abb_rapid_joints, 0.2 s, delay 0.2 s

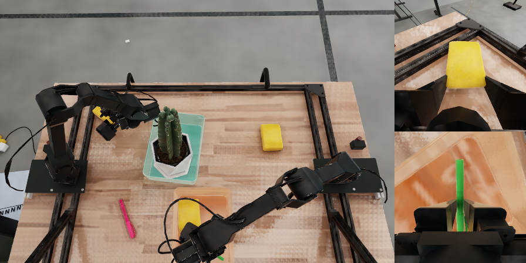R joints 29 145 122 -63 1 60, -236 -18 17, -2 6 -100, -85 52 5, 10. L joints 41 110 52 -48 -43 -112, 231 330 33, 45 56 -70, 77 -63 -1, 61. Camera -317 -10 1010, 45 2 -90, 1 -100 -2
T_ROB_R: MoveAbsJ [28.6,145.0,122.2,-63.0,0.7,59.6], vmax, fine, tool0;
T_ROB_R: g_MoveTo 9.9;
T_ROB_L: MoveAbsJ [40.7,110.3,52.2,-47.9,-42.5,-112.4], vmax, fine, tool0;
T_ROB_L: g_MoveTo 60.8;

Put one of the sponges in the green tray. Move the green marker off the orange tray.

T_ROB_R: MoveAbsJ [27.0,131.1,114.6,-62.5,0.6,62.2], vmax, fine, tool0;
T_ROB_R: g_MoveTo 0.0;
T_ROB_L: MoveAbsJ [41.2,94.1,61.0,-63.9,-34.0,-83.4], vmax, fine, tool0;
T_ROB_L: g_MoveTo 48.3;
